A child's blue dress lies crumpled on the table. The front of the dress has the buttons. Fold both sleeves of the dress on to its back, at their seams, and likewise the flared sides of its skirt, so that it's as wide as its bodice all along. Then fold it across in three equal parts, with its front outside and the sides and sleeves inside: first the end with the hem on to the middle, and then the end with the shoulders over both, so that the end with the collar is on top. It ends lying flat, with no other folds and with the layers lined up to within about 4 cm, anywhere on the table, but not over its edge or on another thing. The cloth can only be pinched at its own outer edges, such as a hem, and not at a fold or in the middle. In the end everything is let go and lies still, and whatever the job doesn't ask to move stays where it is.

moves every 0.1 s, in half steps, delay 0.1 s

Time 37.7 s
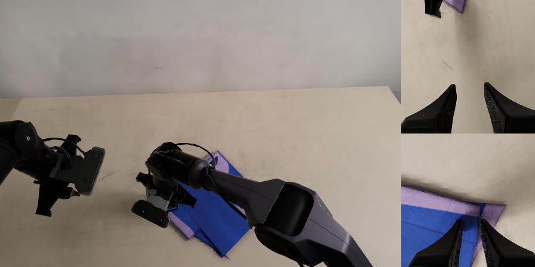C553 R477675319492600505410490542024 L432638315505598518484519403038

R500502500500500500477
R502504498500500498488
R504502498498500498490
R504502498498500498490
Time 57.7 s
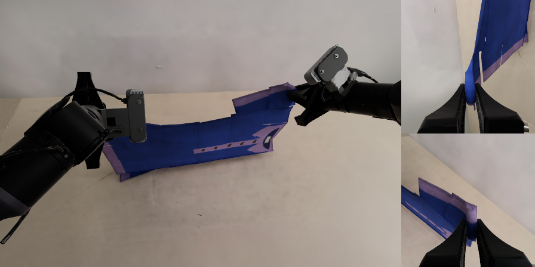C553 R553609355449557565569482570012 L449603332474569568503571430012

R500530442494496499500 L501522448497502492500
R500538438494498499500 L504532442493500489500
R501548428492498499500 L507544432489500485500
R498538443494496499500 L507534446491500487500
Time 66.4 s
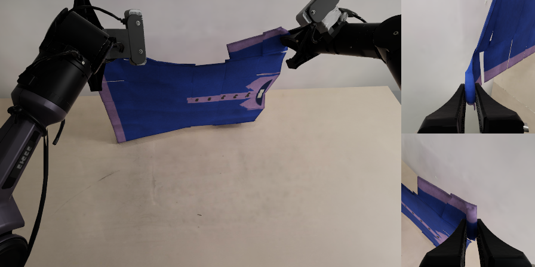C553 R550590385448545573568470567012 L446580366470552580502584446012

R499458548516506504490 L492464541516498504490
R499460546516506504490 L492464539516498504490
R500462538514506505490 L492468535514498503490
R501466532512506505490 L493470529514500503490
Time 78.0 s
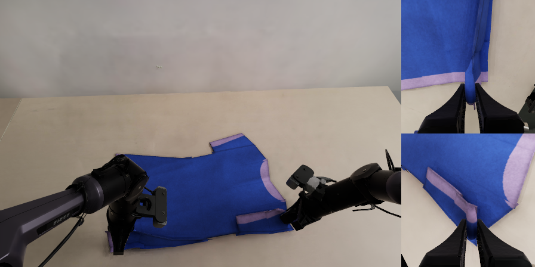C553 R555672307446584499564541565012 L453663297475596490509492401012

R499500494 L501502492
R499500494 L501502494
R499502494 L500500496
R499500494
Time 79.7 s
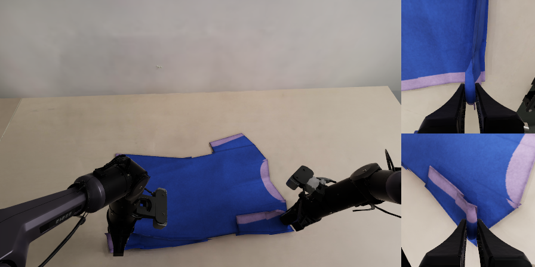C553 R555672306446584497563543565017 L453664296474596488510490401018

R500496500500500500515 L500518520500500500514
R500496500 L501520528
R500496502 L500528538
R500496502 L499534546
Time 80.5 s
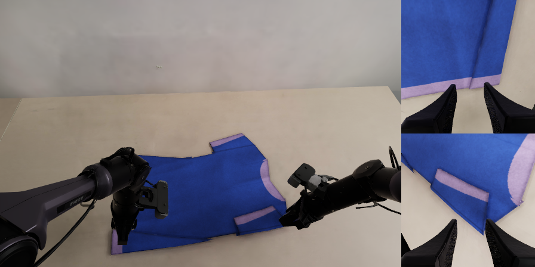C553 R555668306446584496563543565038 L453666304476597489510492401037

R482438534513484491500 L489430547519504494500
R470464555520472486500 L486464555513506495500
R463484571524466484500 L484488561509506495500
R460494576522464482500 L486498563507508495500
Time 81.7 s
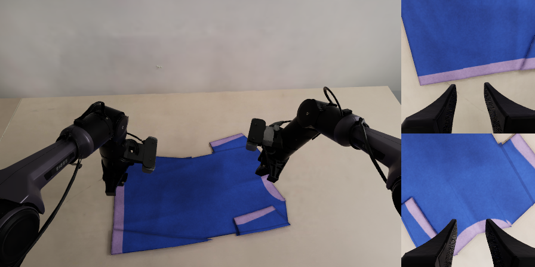C553 R540659339469595503526506596038 L449657330487599502501503400037

R460494578526460480500 L493500570509506491500
R458494576526460480500 L491500569509504491500
R458492576526460482500 L491500567509504491500
R458492576524460482500 L491500565509504491500
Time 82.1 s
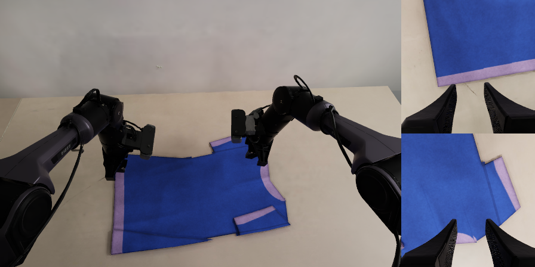C553 R534659352478597510505491599038 L448657341492600506498505400037

R461492572524464484500 L492500561509506491500
R464492563521468486500 L492498556507504493500
R469492551517472488500 L493498546507504495500
R479492532511480491500 L495498530
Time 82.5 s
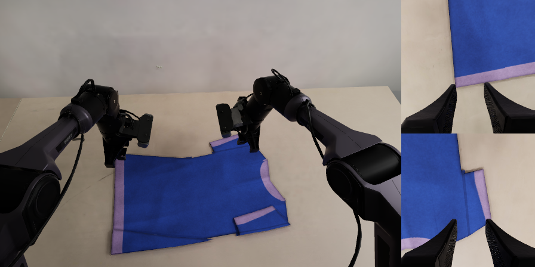C553 R529659364484597517485481597038 L447658351497600509496509401037

R481492524511484493500 L496498522
R482492522511486495500 L496498520502500496500
R481492524511486495500 L494496520
R480490524510486497500 L494496518
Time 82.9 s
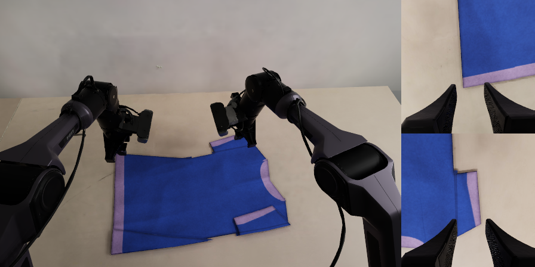C553 R527659368487597519476478595038 L446658354499599510494510401037

R482490520508488497500 L494496518502500498500
R482490518508488497500 L496498516
R482492516508488497500 L494498516502500498500
R482492516508488497500 L494498516
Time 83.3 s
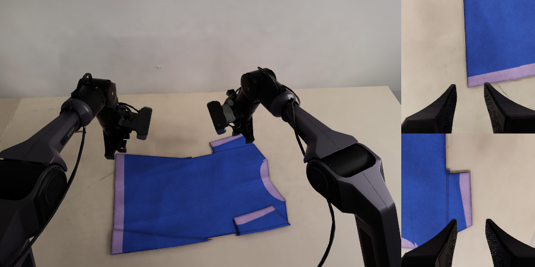C553 R525659371488597521471476593038 L446658357500599511494511401037

R485490511506492499500 L495496512
R489490507504494500500 L495496508
R490490503 L498496504
R490490503 L498496504
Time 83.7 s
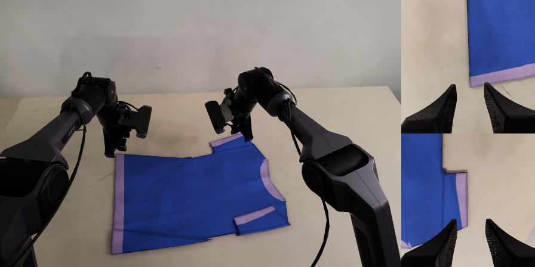C553 R524659373489597522468475591038 L446659358500599511494511401037

R490492501 L498496504
R490492501 L498496504
R490492501 L498496504
R490490501 L498496504
R490492501 L498498502
R492492503
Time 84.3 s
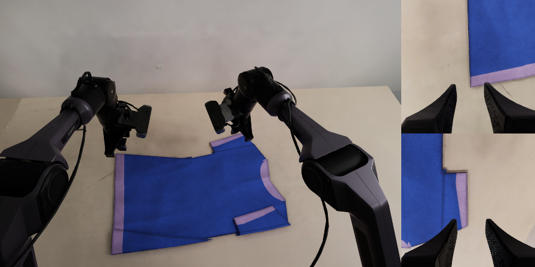C553 R524659373489597522467475591038 L446658358500599511494511401037

R492492503
R492492501
R492492501
R492492503
R492492503
R492492503
R492492503
R492492501
R494492501
R496494502
R496494504
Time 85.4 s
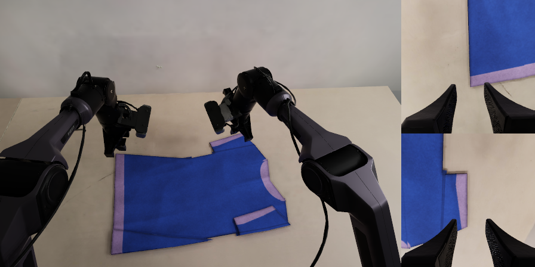C553 R524659373489597522467475591038 L446658358500599511494511401037

R496494504
R496494504
R496494504
R496494504
R496492504
R495522510500500500500 L494528503496502500500
R495546514498502500500 L489552505492502501500
R494562516 L487566507490502501500
R495560512496502498500 L491566507490502501500
R495548510 L495552510494502501500
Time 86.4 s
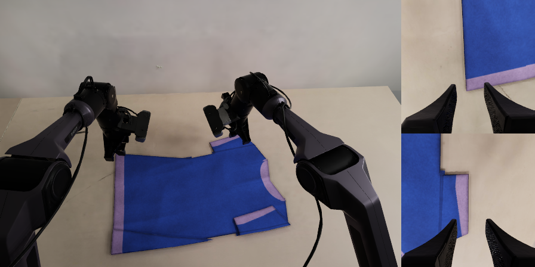C553 R523666374490597520466477591038 L444666357500600505494505400037

R495534510500502500500 L499540512
R495524508 L499528514500502500500
R497520508500502500500 L499524514
R497518506 L499522512
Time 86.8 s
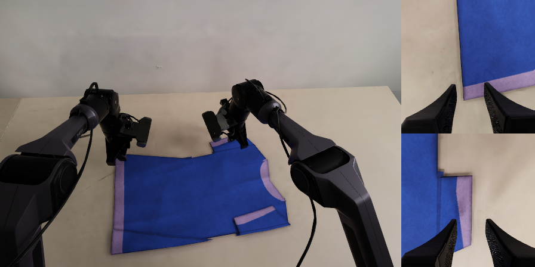C553 R523672375490598519466479592038 L443672357499600502493502400037

R498518504 L501522510500500500500
R500518502498502500500 L501522510
R500520502 L501522508498500500500
R500518502 L503520510
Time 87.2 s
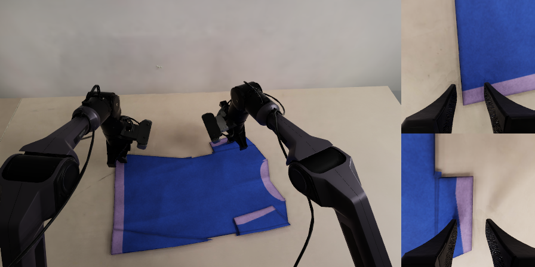C553 R523675375491598518466480592038 L443675357499600500493500400037

R500512502 L501512510
R500510502 L501508510
R500510502 L501504510
R500510502 L501504508
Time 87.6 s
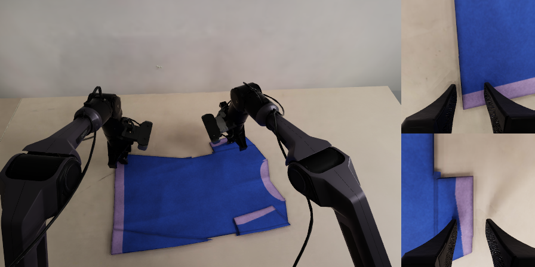C553 R523676375491598518466480592038 L443676357499600500493500400037

R498510500 L501504508
R498510500 L501504508
R500510500 L501504508
R500510500 L501504508
R500510500 L501504508
R500510500 L501504508
R500510500 L501504508
R500510500 L501504506
R500510500 L502502504
R500510500
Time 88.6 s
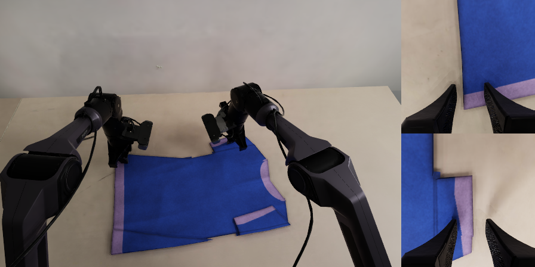C553 R523676375491598518466480592038 L443677358499600500493500400037

R500510500
R500510500 L502502504
R500510500
R500510500
R502508498
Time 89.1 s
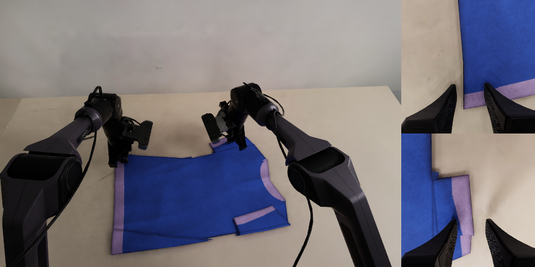C553 R523676375490598519466479592038 L443677358499600500493500400037

R502508498
R502510498
R500508498
R500508498
R500508496
R502508498
R502510498496502498463 L500500500500502500462
R502510498496502498463 L500500500500502500462
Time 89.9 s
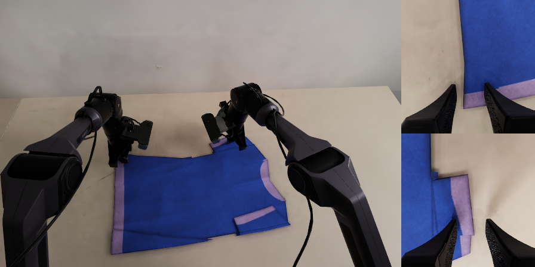C553 R523676376490598519467479592030 L443677358499600500493500400031

R502506496496500500478 L502502504502500500477
R503506492496500500489 L500504496500500500489
R503506492496500498489 L499502494498500500489
R503506490496500498489 L499502492498500502489
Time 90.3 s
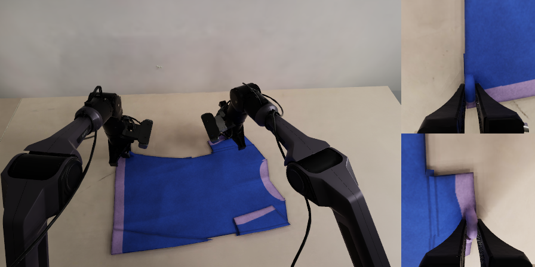C553 R522676376490598520467478592012 L443677359500600502493502400012

R505506490 L499502490
R505506490 L499502490
R503506490 L497502490
R503506490 L497502488
R503506490 L497502488
R503504490 L497502488
R503504490 L497502488
R503506490 L497502488
R503506490 L495502489
R503506490 L495502491
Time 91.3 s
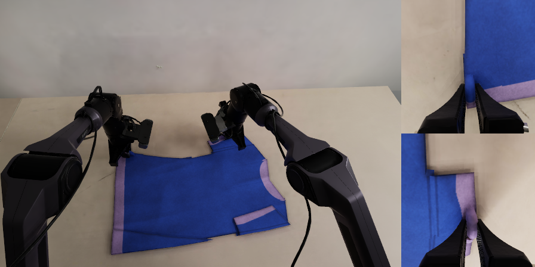C553 R522676376490598520467478592012 L443677359500600503493503400012

R503506490 L497502494
R503504490 L499502494
R503504492 L497502494
R503504494 L497502494
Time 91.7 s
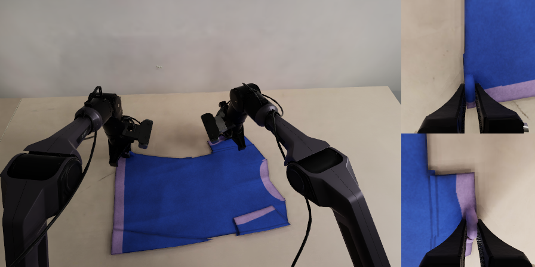C553 R522676376490598519467478592012 L443677359500600503493503400012

R502504496 L497502494
R502504496 L497502494
R502504496 L497502494
R502504496 L497502494
R502504496 L497502494
R502504496 L497502494
R502504496 L498502496
R502504496
R502504496 L498500496
R502504496
R502504496
R502504496 L498502496
R502504496 L498502496
R503478490507500495508 L499474492507498511508
R505454486515502491500 L499446486514496523500
R504432478523504490500 L504426478523492528500
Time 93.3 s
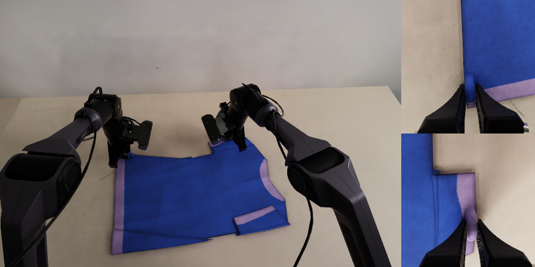C553 R523676374493598518467480592012 L443676357496600502495502400012

R502408480529506493500 L510412479531488527500
R503406470528512497500 L512422465534480521500
R506416458524516500500 L513434453532474517500
R509450453518518502500 L513466449529474511500
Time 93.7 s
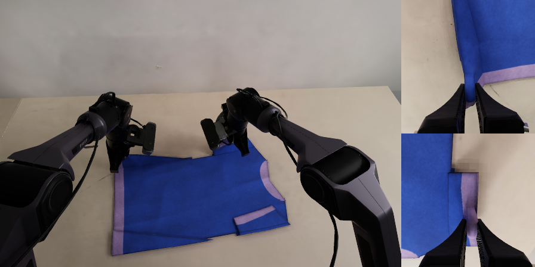C553 R525667366501596528469474592012 L443664350480597513501514401012

R506474456514516503500 L513488455527478507500
R505488466512514505500 L512502465524484502500
R499486486512508505500 L510500485518490500500
R499490492510504505500 L511500495514496497500
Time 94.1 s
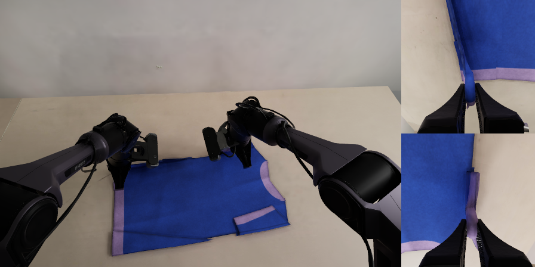C553 R527665357504595532477470593012 L444663340472594521512525404012

R499496492510502505500 L510502497514498497500
R499500490510500505500 L513504495512500497500
R499502492508500505500 L512502497512500497500
R499506492506500503500 L510500499510500499500
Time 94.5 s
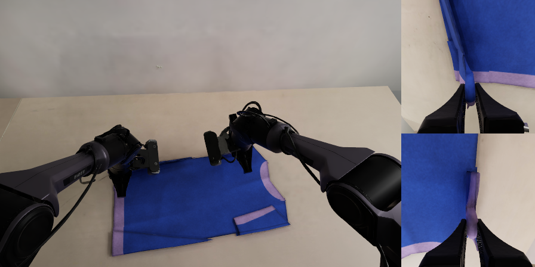C553 R528665355503593535479466592012 L445666337471593524514529405012

R501508490 L510500501510500499500
R501512488 L510500499510500497500
R503514486502500500500 L510502499510500497500
R503514488 L510498503508500497500
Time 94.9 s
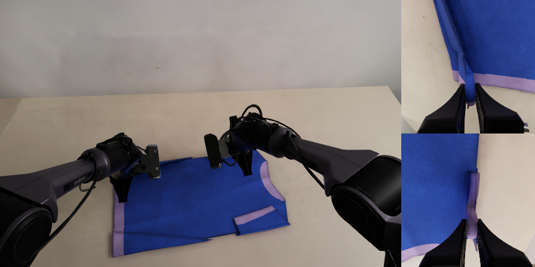C553 R527666354502592538480463591012 L445667335471592527515532406012

R503510492 L510496505506502499500
R498498502 L507496507
L507496507
L507494507
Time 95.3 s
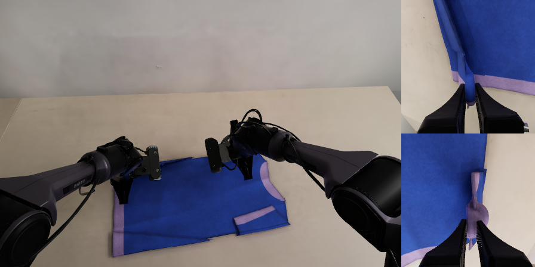C553 R528668353502593538480463591012 L445667335471591528515534407012

L507494507
L507494507
L507494507
L507494507
L508496505
L506496505
L504496504
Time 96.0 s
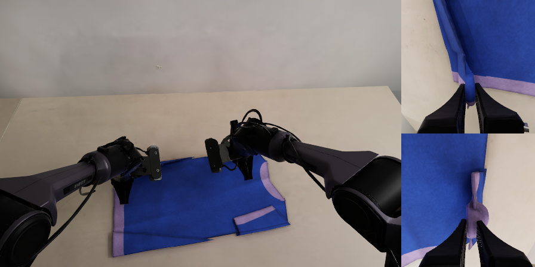C553 R528668352502592538480463591012 L446667335471591529515534407012

L502496504
L502496504
L502496504
L502496504
L502496504
L502496504
L502498502
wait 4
R500502496500500500527 L500502498500500500526
R501506492500500500527 L501504492500500500526
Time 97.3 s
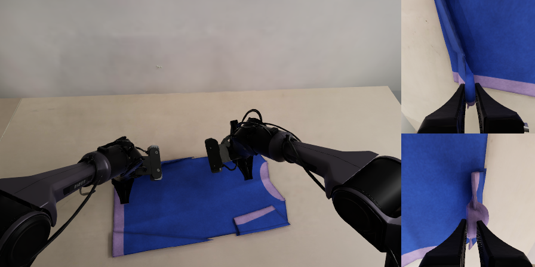C553 R528668352502593538480463591018 L446667335471591530515535407018

R501508486500500502515 L504510484500500500514
R499508486 L502518476
R500480480 L503494468
R500454476506500505500 L504468464
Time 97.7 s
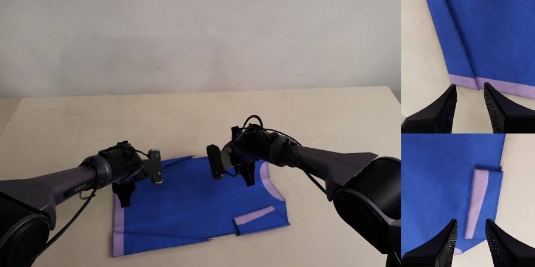C553 R530671348503593536478466591038 L447668333472591530514535407037

R495428473503506506500 L503444470498494498500
R491418469499514508500 L499434474496490496500
R482438458491528511500 L496454483493480489500
R471458453486538517500 L496472498494474483500
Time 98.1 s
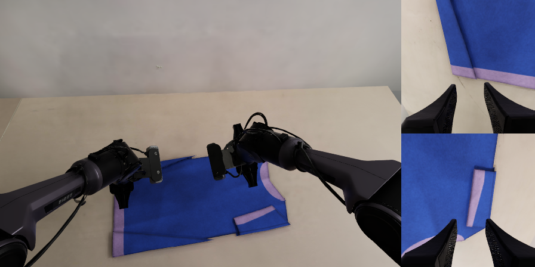C553 R529661344502593537481464591038 L448659330473591532517537409037

R463474450486544521500 L496486504494468481500
R461478450486546521500 L491490507492466479500
R461476448484546521500 L491492507492466479500
R461474450484546521500 L493496507492464479500
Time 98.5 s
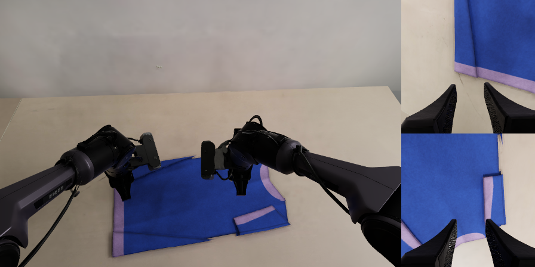C553 R524658335502596529504471596038 L448655332479594528535534412037

R459474450484546521500 L493498505492466479500
R459476448486546521500 L493498507492464479500
R459476448486546521500 L493498507492464477500
R459476448486546523500 L495498508490464477500
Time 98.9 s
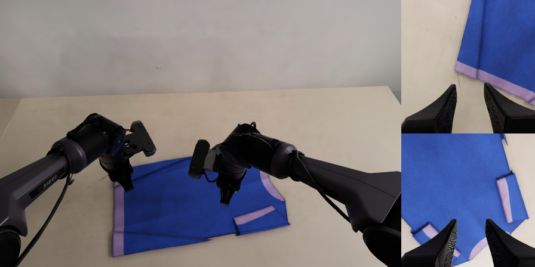C553 R518656326500598520530481594038 L447653334485596523553527420037

R459476450484546522500 L495496508490464477500
R459474450484546522500 L497496508492464477500
R459476448484546521500 L497496508492464477500
R457474447484546521500 L497496510492464477500
